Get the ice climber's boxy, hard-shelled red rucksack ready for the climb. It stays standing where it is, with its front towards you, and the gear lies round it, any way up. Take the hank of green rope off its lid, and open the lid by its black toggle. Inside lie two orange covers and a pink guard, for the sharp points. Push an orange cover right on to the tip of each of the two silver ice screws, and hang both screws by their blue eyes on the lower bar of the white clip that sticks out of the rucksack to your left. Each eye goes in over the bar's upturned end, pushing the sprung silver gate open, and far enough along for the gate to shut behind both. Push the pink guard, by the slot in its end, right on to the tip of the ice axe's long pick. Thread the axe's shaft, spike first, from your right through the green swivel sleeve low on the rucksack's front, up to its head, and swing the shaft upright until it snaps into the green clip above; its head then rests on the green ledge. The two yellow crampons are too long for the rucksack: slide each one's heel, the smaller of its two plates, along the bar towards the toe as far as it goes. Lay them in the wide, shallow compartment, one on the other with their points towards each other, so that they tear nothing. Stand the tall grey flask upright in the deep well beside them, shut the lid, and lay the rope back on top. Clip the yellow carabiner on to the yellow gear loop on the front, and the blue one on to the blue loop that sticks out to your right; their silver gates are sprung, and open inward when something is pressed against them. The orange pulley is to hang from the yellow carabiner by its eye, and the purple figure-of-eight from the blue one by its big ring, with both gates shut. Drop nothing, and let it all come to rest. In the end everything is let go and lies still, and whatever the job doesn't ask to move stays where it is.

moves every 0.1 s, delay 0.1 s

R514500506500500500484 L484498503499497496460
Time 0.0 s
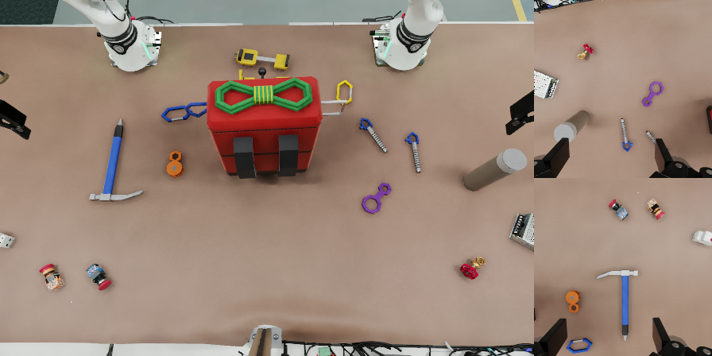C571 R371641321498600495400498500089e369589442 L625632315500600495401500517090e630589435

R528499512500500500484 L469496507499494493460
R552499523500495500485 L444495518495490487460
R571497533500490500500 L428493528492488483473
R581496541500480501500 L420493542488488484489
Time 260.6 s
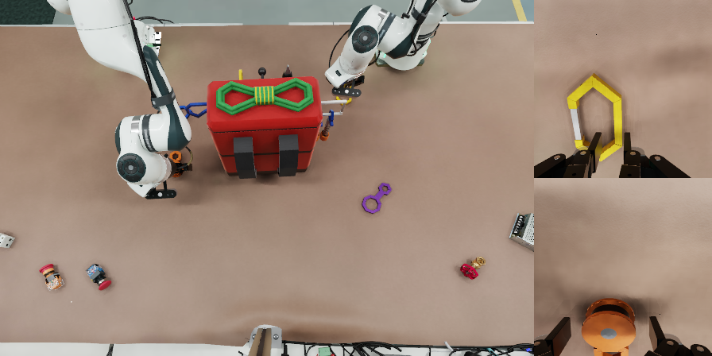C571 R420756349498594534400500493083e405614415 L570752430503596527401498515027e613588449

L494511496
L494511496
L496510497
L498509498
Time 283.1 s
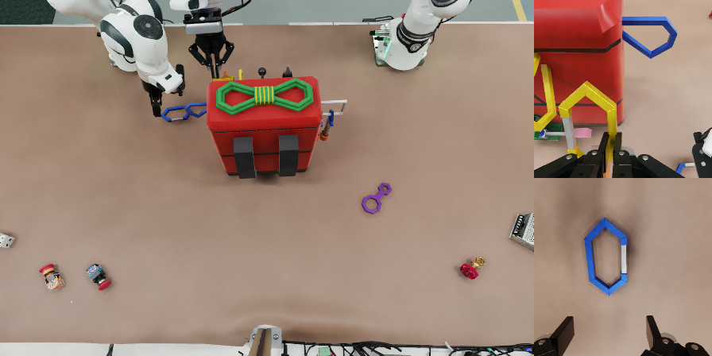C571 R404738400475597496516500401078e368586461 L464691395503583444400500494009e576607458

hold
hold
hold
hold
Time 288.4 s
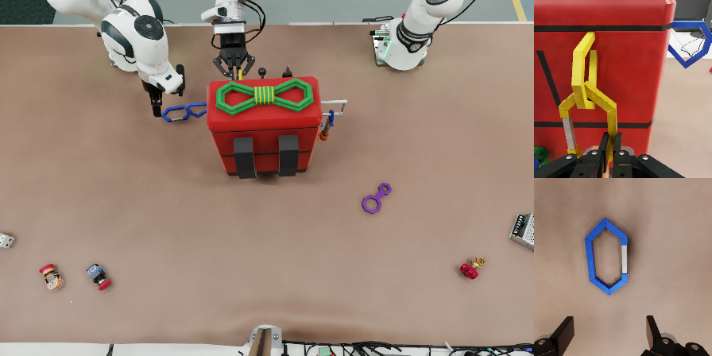C571 R404738400475597496516500401078e368586460 L477702392504548412400499495009e576607466

L499501498
hold
hold
hold
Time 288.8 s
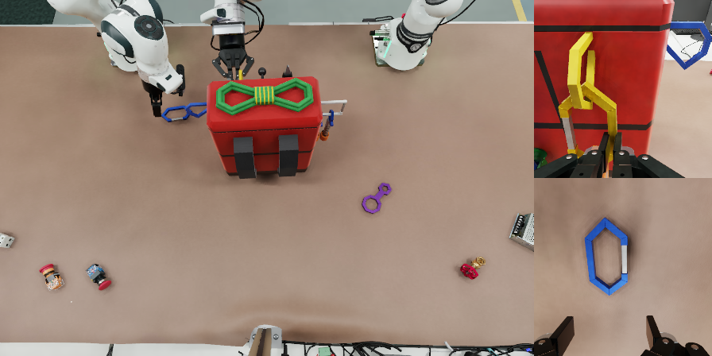C571 R404738400475597496516500401078e368586460 L477702391504547412400499495009e575607467

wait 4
L500500500500500500514
L500500500500500500512
L500500500500500500512
hold
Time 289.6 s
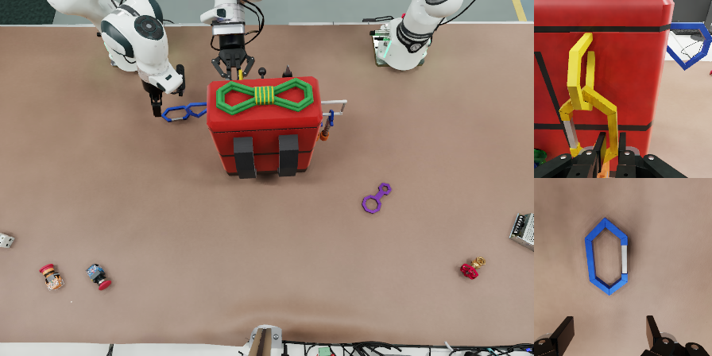C571 R404738400475597496516500401078e368586460 L477702391504547412400499495021e575607467

hold
L500501502
L500501502
L500501502
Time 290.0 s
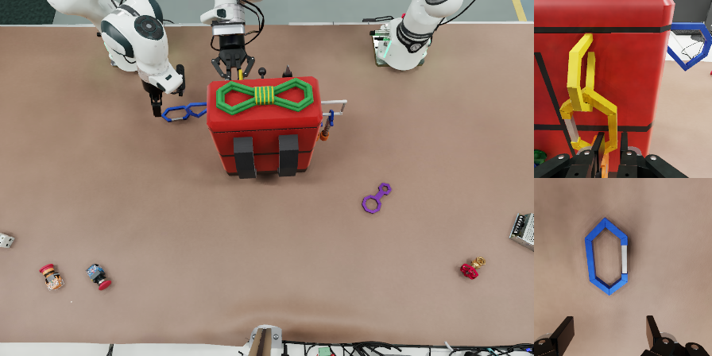C571 R404738400475597496516500401078e368586460 L477702391504547412400499495021e575607467

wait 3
L500497508
L500492515
R512493507500500500460 L500488522
R525487515500500500460 L500483526
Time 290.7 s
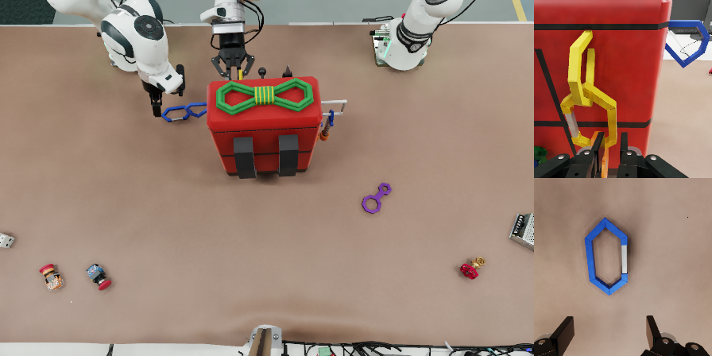C571 R405738400475597496516500401077e368586460 L477702393504547412400499495021e575607467

R542483526499500501460 L501471530501499500540
R555480533499499501467 L503461531502499500540
R545494529498499501483 L510443538505498497540
R530509522499499501490 L517430544508498493535
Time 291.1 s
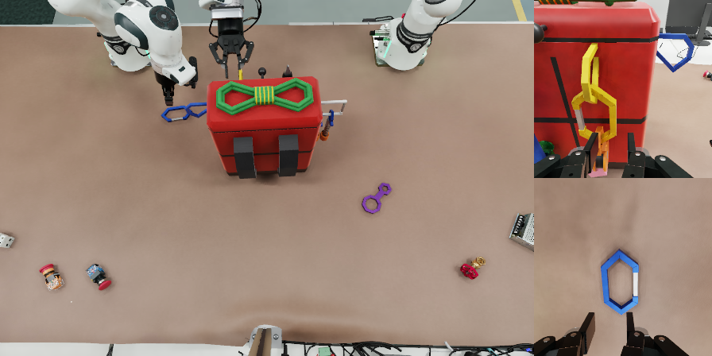C571 R420735409476597496516500401027e370586461 L476693402504545411400498495047e579604469

R511513511 L532423545514498486523
R502513503 L543422543519498480510
R500510500 L560432530527499475500
R501506498 L572443518533500472500
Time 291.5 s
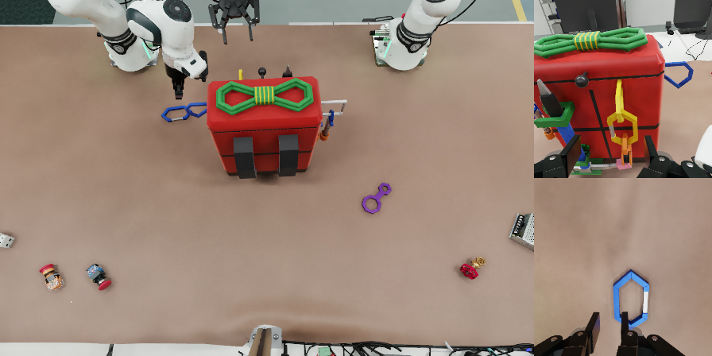C571 R422737412475597496516500401026e372586461 L484672412512551415401512493070e588597468

R502503497 L582461502539502472500
R502503497 L588475491543504474500
R501503498 L590491481544507479500
R500503498 L592503477544509484500
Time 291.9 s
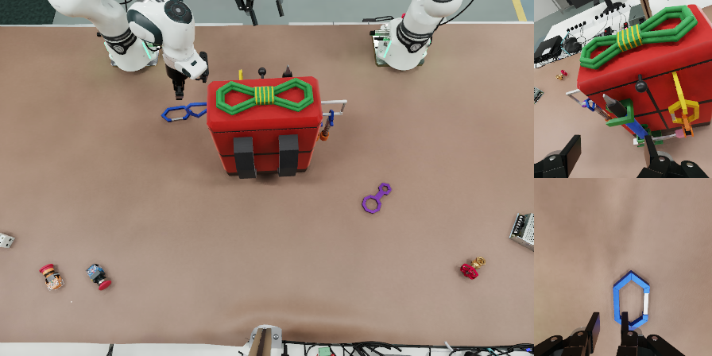C571 R422738412475597496516500401026e373586460 L510656410532572439410544504070e605589461

R500502499 L591514474543510490500
L591521474541511495500
L585527472538512501500
L579533471535513506500
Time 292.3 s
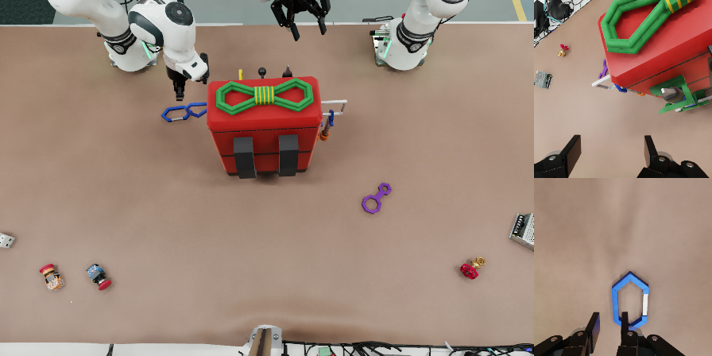C571 R422738411474597496516500401026e374586459 L534658397539584463417549525070e620586455

L574538471531514511500
L569541471528513513500
L564545470524513515500
L559547469521513517500
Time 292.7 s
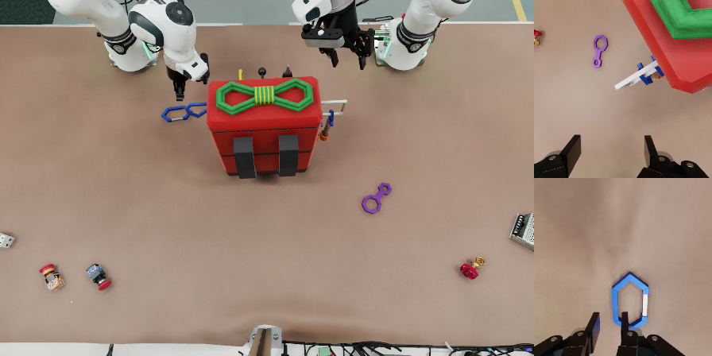C571 R422738411474597496516500401026e375586459 L561670380532594486419535547070e639586451

L553550468517512517500
L550552466514511517500
L545555464511510517500
L541557461508510516500
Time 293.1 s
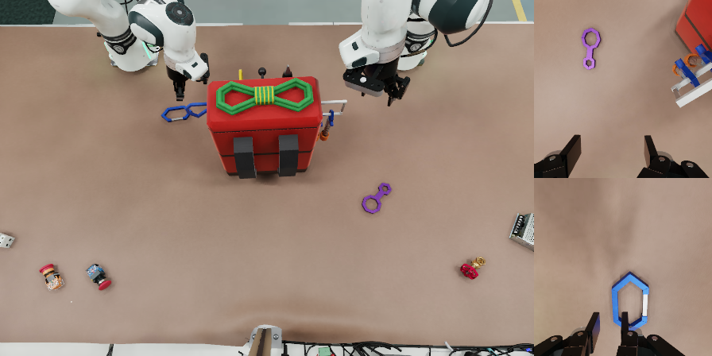C571 R422738411474597496516500401026e375586459 L580685365520598497421518559070e649588449

L536560459506509515500
L533562456504508513500
L527564455503506510500
L522565453501505507500
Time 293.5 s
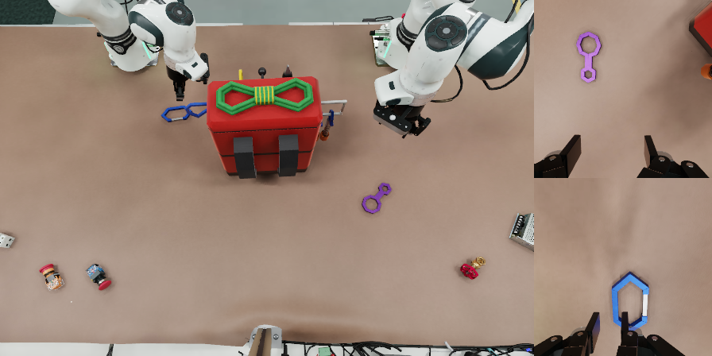C571 R422738411474597496516500401026e375586459 L592701354506600500424505565070e648588446

L515558456500504503500
L511542461497503498500
L513539457494503495500
L510545451494503495500
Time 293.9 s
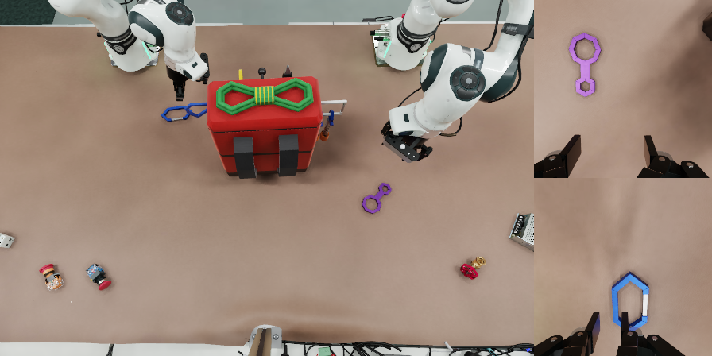C571 R422738411474597496516500401026e375586459 L597720345497600504426496568070e622590439

L512557448496503497500
L515558452497502497500
L513552458498501498500
L505531468
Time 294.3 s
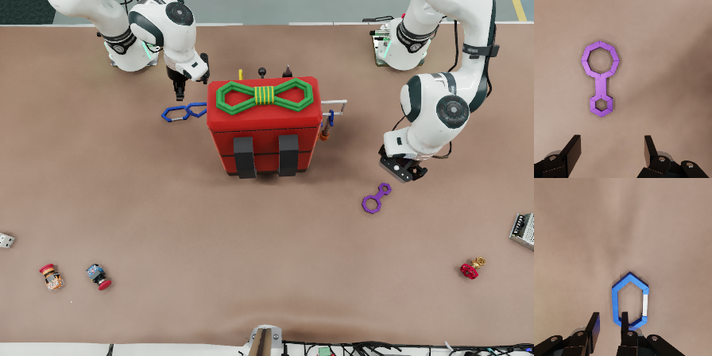C571 R422738411474597496516500401026e375586459 L600737335501600502428499569070e600598431

L499512476
L495499481497501503500
L494493485497501504500
L495493488497500504500
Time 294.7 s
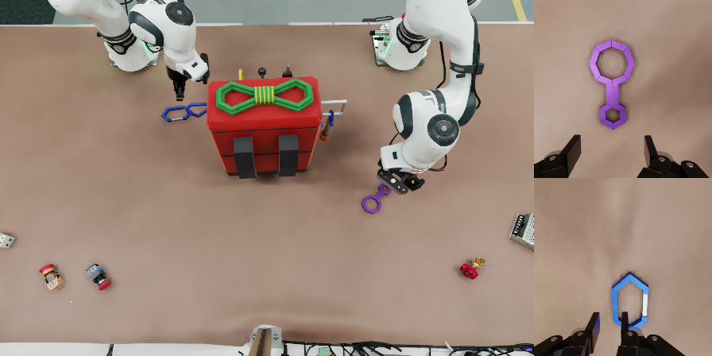C571 R422738411474597496516500401026e375586459 L601741332503600502428501569070e595603425

L496494490498500504500
L498496492498500503500
L499497495
L500498498
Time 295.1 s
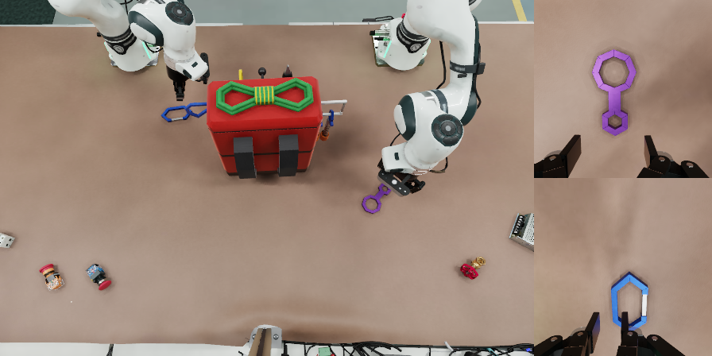C571 R423738411475597496516500401026e374586459 L600740329500600500428500570070e595603425

hold
hold
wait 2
R497509500 L500513500
R495519499 L500526500
